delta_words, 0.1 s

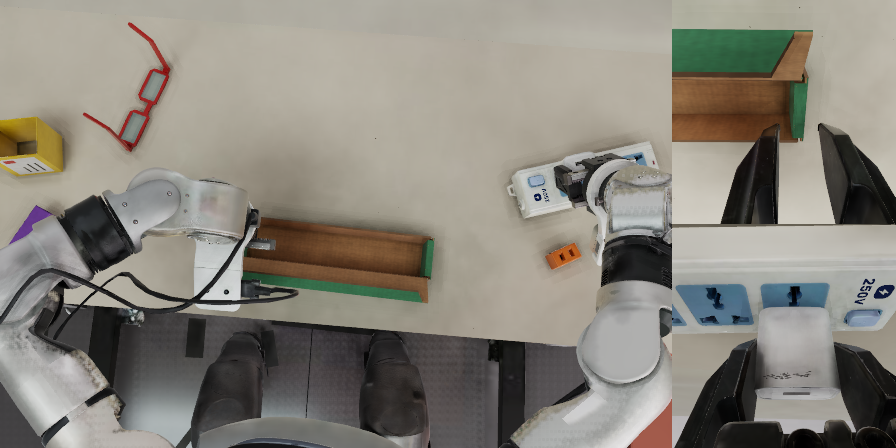R 288 791 225, -11 88 46, -97 0 -23, 39. L -117 782 139, 0 100 6, -99 -1 11, 21. Camera 852, 0 98 19, 100 0 0

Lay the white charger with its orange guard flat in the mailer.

R right 0 tipaway 0 close 11 L tipaway 0 open 1
